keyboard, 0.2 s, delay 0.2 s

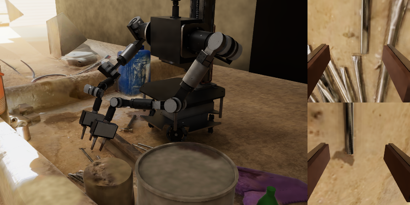R -421 853 1694, -32 91 -27, -76 -42 -50, 50. L -333 851 1559, -38 91 -19, 76 42 50, 49. Base. Camera 944, 0 34 94, 100 0 0

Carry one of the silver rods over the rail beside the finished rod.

R> d2 r19 w1 L> d3 r17 w2
